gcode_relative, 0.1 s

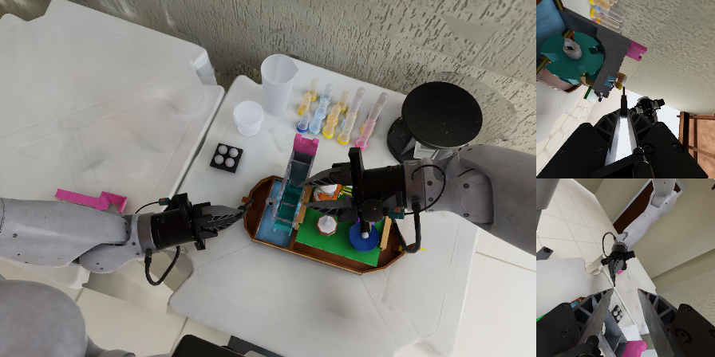R 325 22 325, -24 90 -36, 53 43 73, 34. L 273 132 235, 51 -86 3, 32 22 92, 8. Camera 100 12 897, 37 13 -92, 34 -94 0

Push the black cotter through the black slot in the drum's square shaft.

T1 G91 G1 X10.8 Y-3.5 Z-2.0 A-1.0 B2.6 C-2.0 S34.4
T2 G91 G1 X3.7 Y1.0 Z-14.5 A2.2 B1.0 C2.0 S0.0
